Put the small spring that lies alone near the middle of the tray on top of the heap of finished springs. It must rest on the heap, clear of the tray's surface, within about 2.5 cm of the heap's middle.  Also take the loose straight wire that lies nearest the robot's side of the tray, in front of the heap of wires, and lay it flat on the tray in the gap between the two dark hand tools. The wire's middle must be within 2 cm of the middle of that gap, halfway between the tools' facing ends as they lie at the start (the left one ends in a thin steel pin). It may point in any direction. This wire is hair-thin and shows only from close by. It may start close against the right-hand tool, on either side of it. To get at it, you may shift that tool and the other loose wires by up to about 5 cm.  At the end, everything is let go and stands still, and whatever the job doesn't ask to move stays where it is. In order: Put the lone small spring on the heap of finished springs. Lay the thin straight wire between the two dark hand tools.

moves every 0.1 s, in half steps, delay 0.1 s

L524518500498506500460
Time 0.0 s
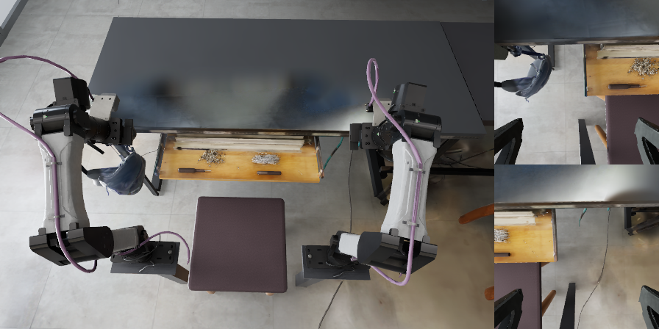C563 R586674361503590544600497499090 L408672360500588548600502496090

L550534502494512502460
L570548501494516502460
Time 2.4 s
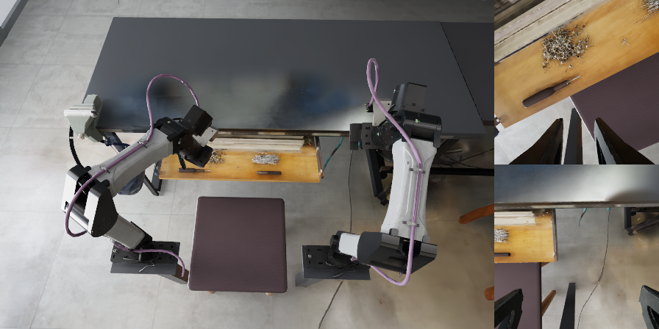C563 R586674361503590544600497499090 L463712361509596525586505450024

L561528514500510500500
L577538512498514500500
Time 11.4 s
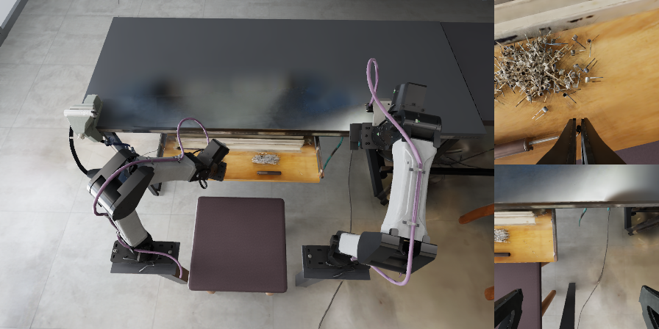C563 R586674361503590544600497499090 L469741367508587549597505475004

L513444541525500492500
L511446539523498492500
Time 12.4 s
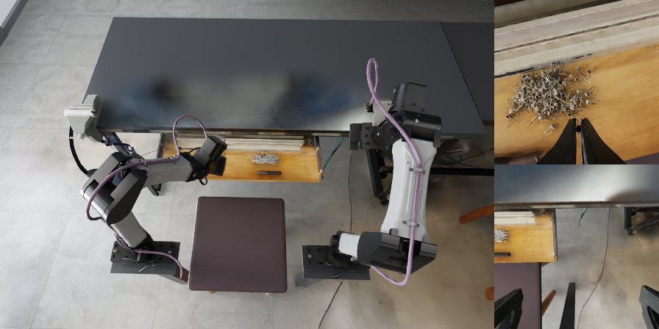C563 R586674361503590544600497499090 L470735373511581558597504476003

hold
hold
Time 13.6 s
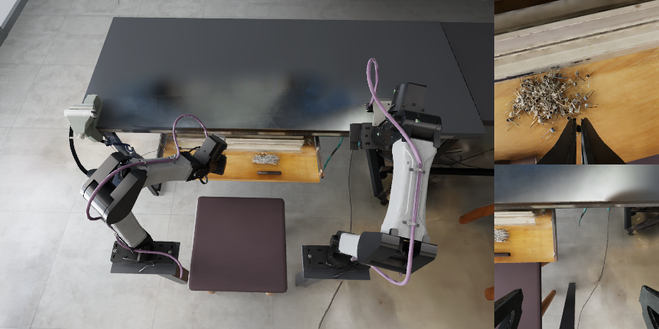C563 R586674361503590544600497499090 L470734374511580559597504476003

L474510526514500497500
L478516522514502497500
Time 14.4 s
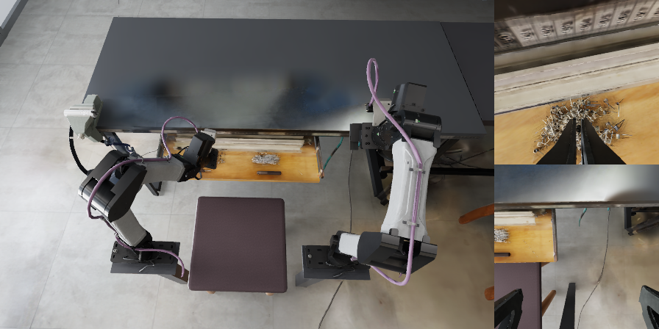C563 R586674361503590544600497499090 L464735383513571569597503478003

L494538496
L496540494
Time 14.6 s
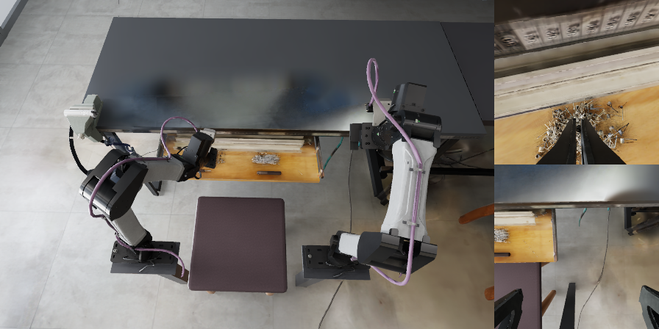C563 R586674361503590544600497499090 L463736383513571570597504478003

L493540492
L495536490
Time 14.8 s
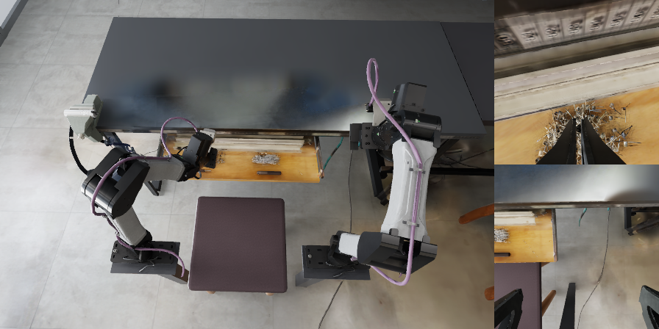C563 R586674361503590544600497499090 L463737384513571569597504477003

L495530490
L499526488
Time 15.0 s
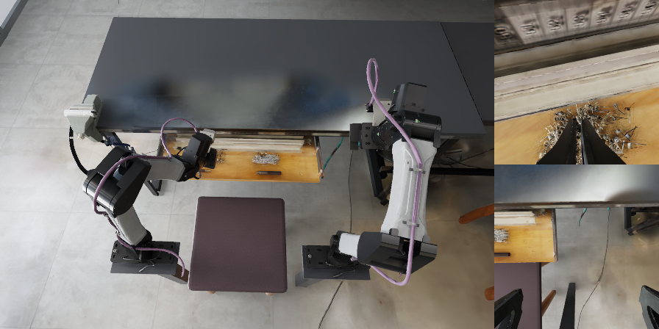C563 R586674361503590544600497499090 L463738384514571570597504477003

L499526488
L497526486
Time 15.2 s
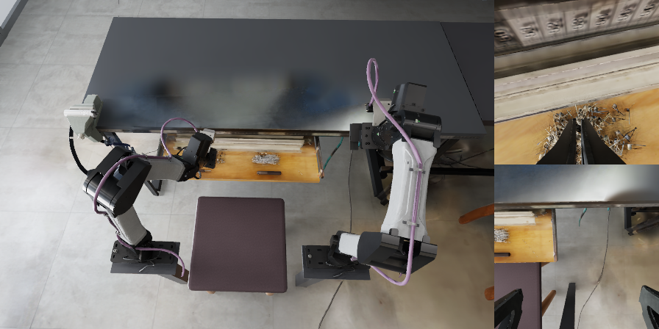C563 R586674361503590544600497499090 L463737384514570570597503477003

L497526486494502502500
L497524486
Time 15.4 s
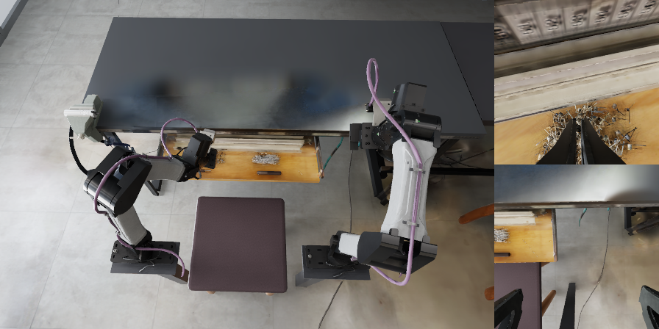C563 R586674361503590544600497499090 L463739384514571569597504477003

L499514492
L502506496
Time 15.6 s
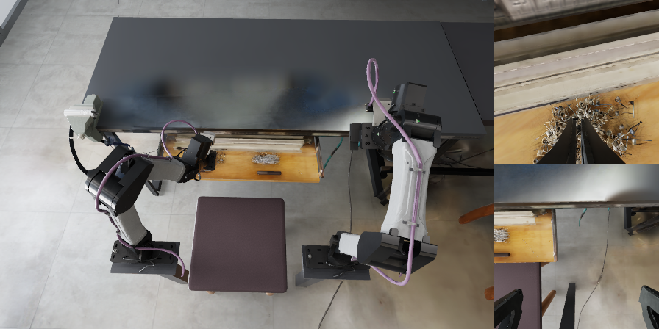C563 R586674361503590544600497499090 L462741383513572568597504477003

hold
hold
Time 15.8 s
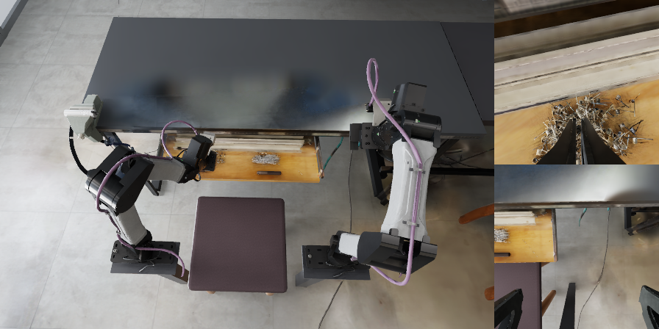C563 R586674361503590544600497499090 L462741383514572568597504477003

R486526503498492500460 L500500500500500500514
R471552508494484498460 L500500500500500500513
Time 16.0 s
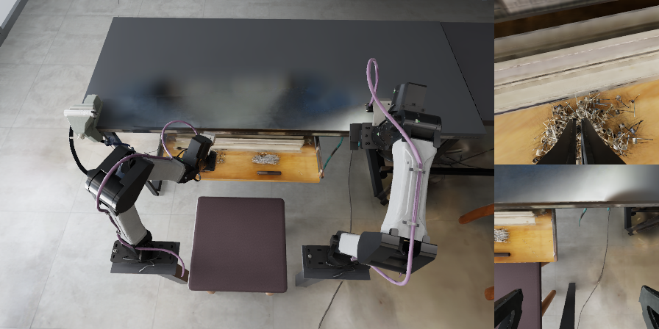C563 R586674361503590544600497499072 L462741383514572568597504477008

R463568511494478498460 L500500500500500500508
R457564515498474496475
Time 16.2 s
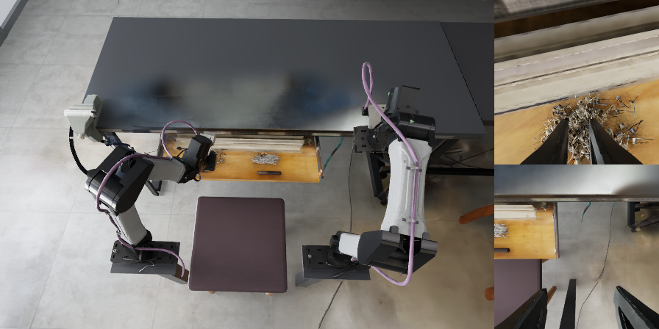C563 R582682361500592538600498504042 L462741383514572568597504477016

R459560519502474496484
R459554519504474496500
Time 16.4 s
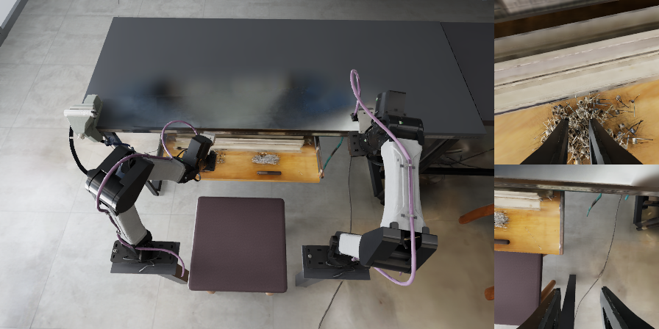C563 R579688361498593536599498511027 L462741383514572568597504477016

R459554521504474496500 L500492496
R460556523502474496500 L499482492
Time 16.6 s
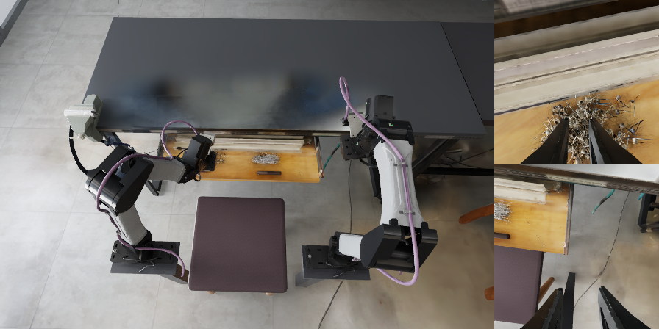C563 R576694362496594534598498517027 L462741383514572568597504477016

R462556523502474496500 L497474490
R460564523500474496500 L495464488
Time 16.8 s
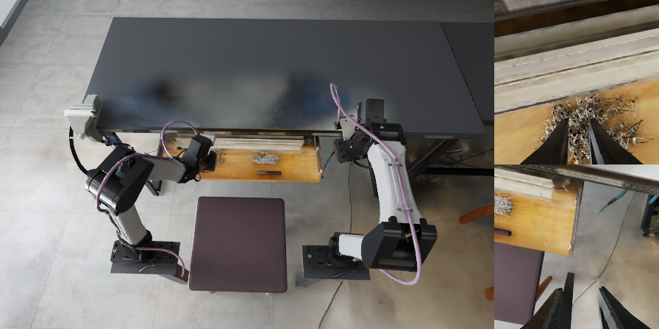C563 R572699363494594533597497524027 L462741382513573568597504477016

R460572523498472496500 L495456488
R459570521498472496500 L495456488
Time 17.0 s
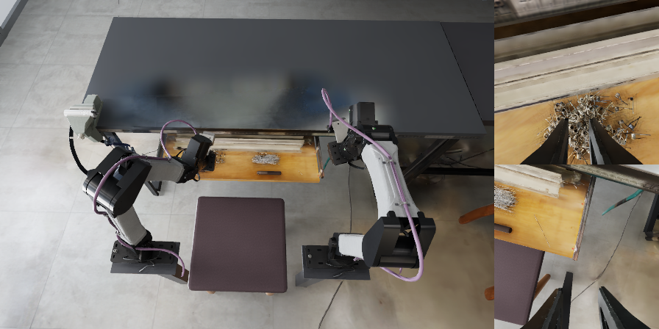C563 R569705363493595530595497530027 L462738382514572568597504477016

R458570523498472496500 L491462487
R456570523498472498500 L487464485
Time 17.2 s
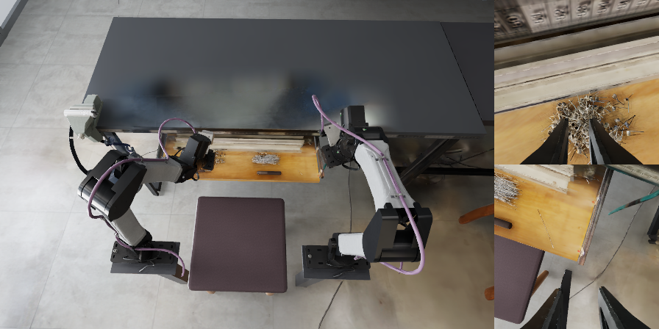C563 R566711364492596528593497537027 L461736381514572568597504477016

R457568521498474498500 L483466485
R457570521498474498500 L473464482496504500500
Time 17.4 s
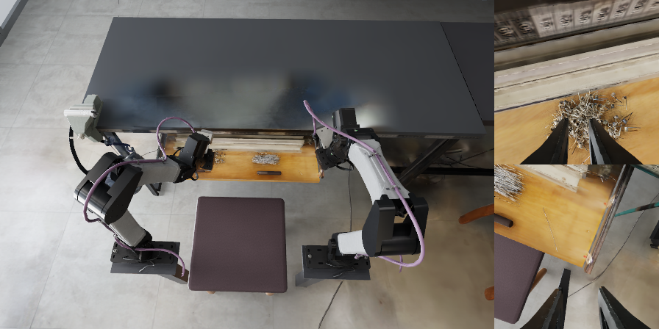C563 R562717365491596525590498543027 L461733381514572568597503477016

R455572519498472498500 L462464479494510502500
R455570519498472500500 L456466479492512505500
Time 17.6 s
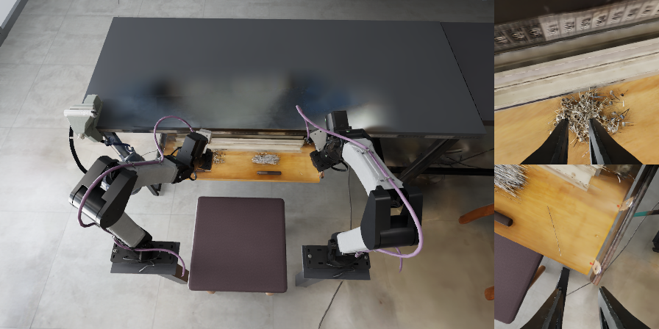C563 R559723366490597523587498548027 L459731380515572568597503475016

R453572517496472500500 L448464476492516505500
R451572518496472500500 L444464472490518505500
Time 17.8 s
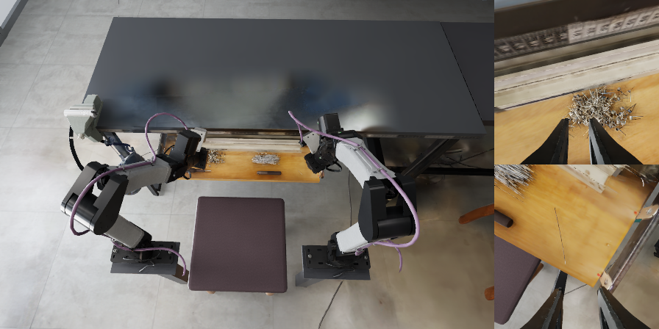C563 R556729367490597520584498554027 L455728379516573567596504473016

R451570518496472500500 L442464468490520505500
R467548510498480502500 L439462464488522505500
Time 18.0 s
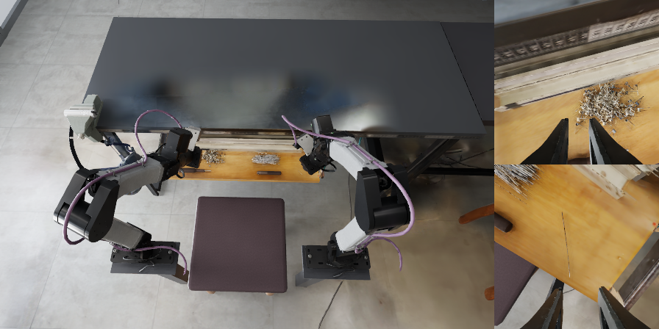C563 R553735369489598517580498560027 L449725378517573566596504471016

R480522505500488504500 L437462460488526505500
R490504503500492504500 L449468462488524505500
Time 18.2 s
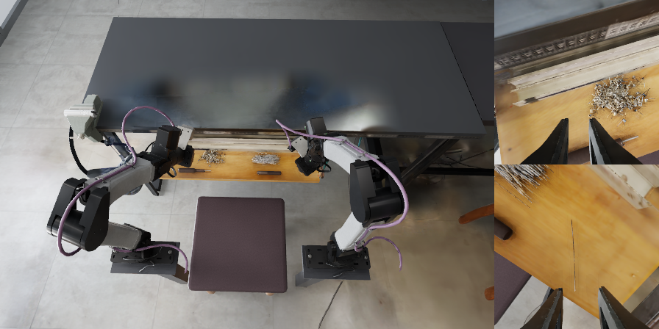C563 R551737370489598517578499562027 L443722377518575563594504468016

R492502499500494504500 L451462463488526503500
R494502496 L457456467490526503500
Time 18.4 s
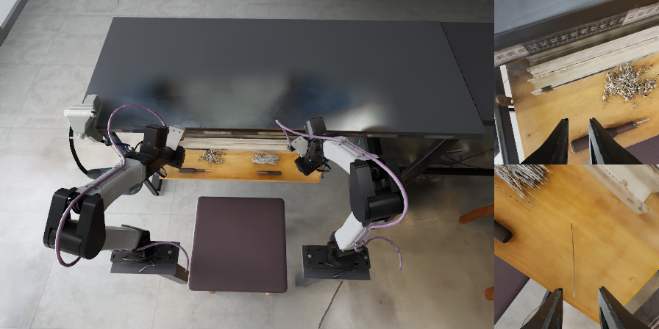C563 R551737370488598517578498563027 L438721374519578560593505464016

R494502494 L458450473492524501500
R496502494 L474456480498520500500
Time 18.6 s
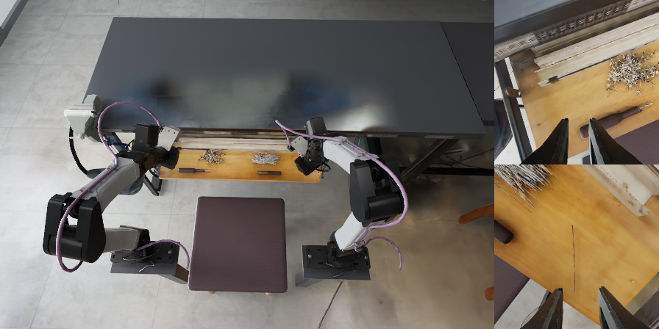C563 R550737370487598517577499563027 L433719373521579558592505461016

R498502494 L484462479496520498500
R498504494 L486466479496518498500
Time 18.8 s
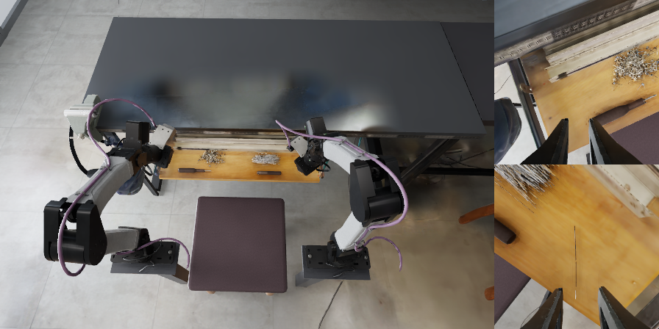C563 R550737370486598517577499564027 L431717372523580556590504457016

R500504496 L481462485498514498500
R500502496 L485462487500512498500
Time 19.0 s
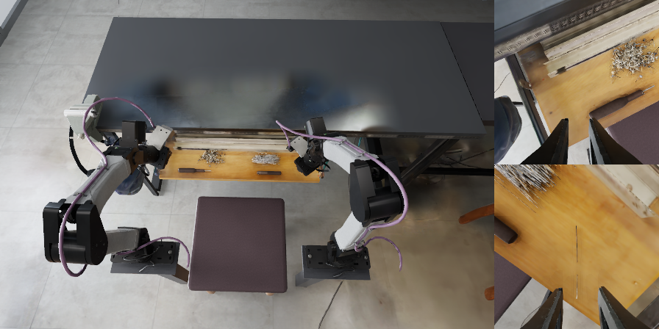C563 R550737370486598517577500564027 L428716371524581554589504455016

L491464487502512498500
L493464488502510498500
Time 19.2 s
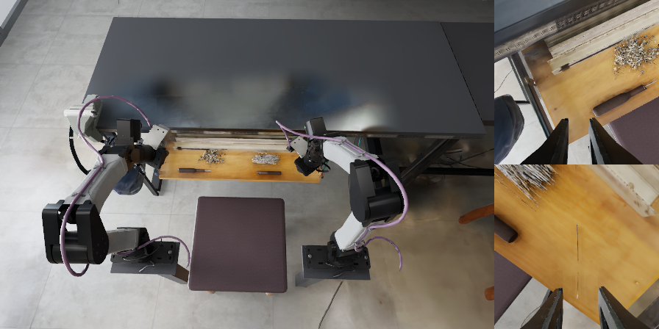C563 R550737370486598517577500564027 L427716370525582552588503453016

L491462491502510498500
L492462495504508498500
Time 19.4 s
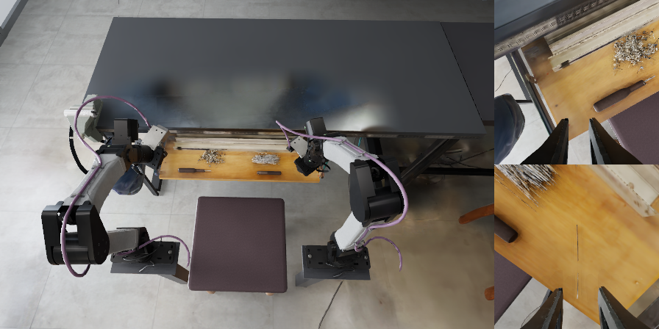C563 R550737370486598517577500564027 L425715369525582551587503452016

L491464493504508498500
L497468492502508498500
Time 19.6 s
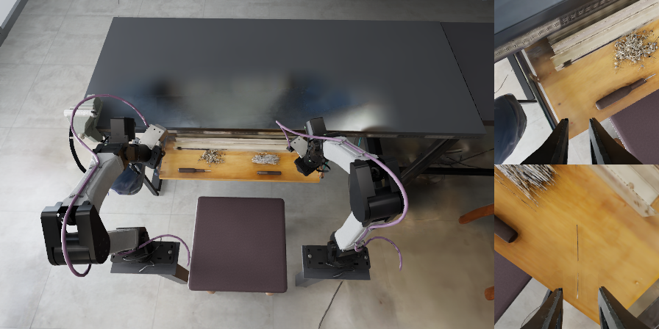C563 R550737370486598517577500564027 L424714369526582551587504451016

L502470494504506496500
L506470498504504496500
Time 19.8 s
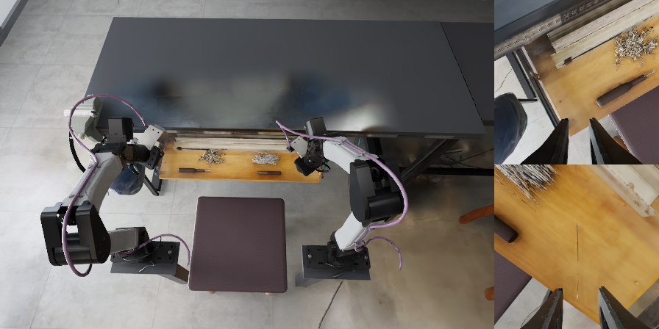C563 R550737370486598517577500564027 L424714369526582550586504450016

L506472498504504496500
L504472500
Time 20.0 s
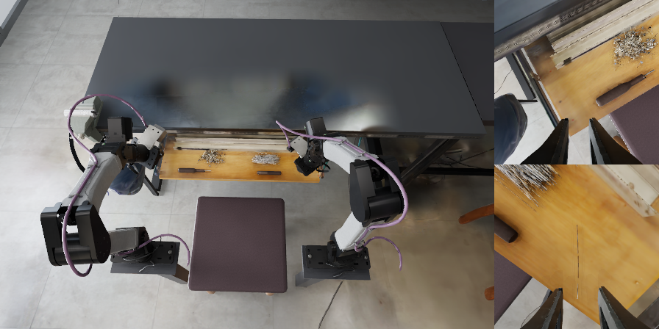C563 R550737369486598517577500564027 L424714369526582550586503449016

L504472500
L504476502
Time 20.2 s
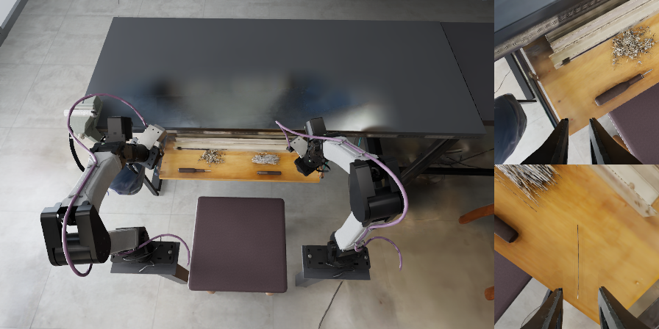C563 R550737369486598517577500564027 L424712369527582550586503449016

L504484498
L502494498
